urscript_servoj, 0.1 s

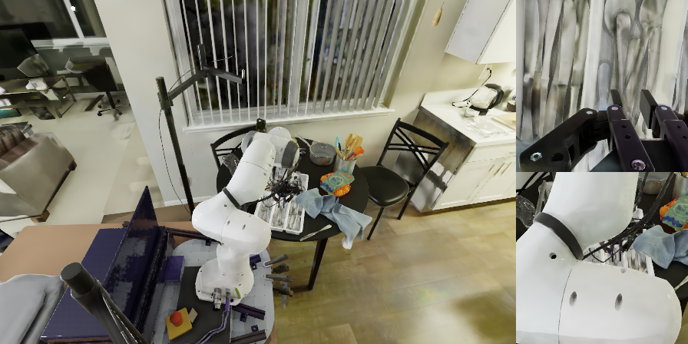R joints 62 60 3 -92 -9 139 -7, 530 -248 73, -24 6 -97, 18 98 1, 24. Camera -489 -61 1211, 76 -4 -65, -5 -100 0
servoj([1.0888, 1.0496, 0.0591, -1.6036, -0.1543, 2.4235, -0.1183])
rq_move(185)

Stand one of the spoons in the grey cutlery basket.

servoj([1.0942, 1.1285, 0.0509, -1.5498, -0.1592, 2.4677, -0.1103])
rq_move(184)
